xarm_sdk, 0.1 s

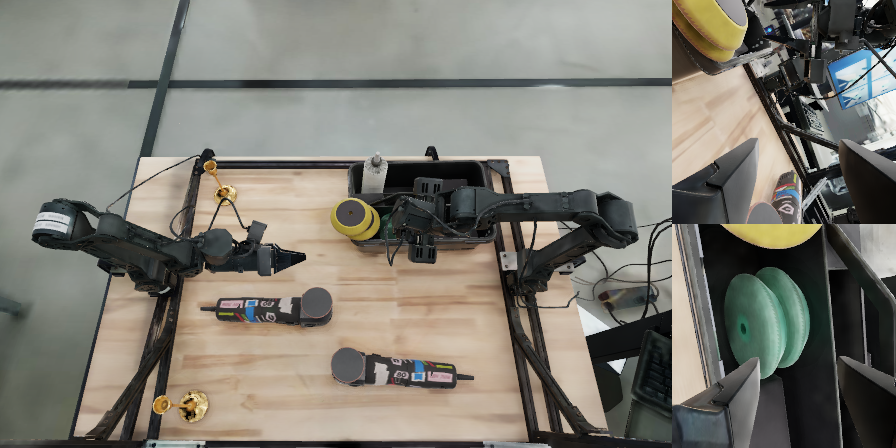R 115 -171 164, 45 21 -87, 89 -9 45, 41. L 13 92 183, 7 -99 -11, -42 -13 90, 42. Camera -304 6 1040, 42 1 -91, 0 -100 -1
right.set_servo_cartesian([115.4, -170.8, 164.2, 152.8, -13.0, 91.1])
right.set_gripper_position(431)
left.set_servo_cartesian([12.8, 92.2, 183.2, 96.7, -25.4, 1.4])
left.set_gripper_position(443)

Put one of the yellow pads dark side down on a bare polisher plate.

right.set_servo_cartesian([115.4, -170.8, 164.1, 152.8, -13.1, 91.1])
right.set_gripper_position(435)
left.set_servo_cartesian([25.5, 90.6, 181.5, 96.5, -23.0, 1.8])
left.set_gripper_position(434)
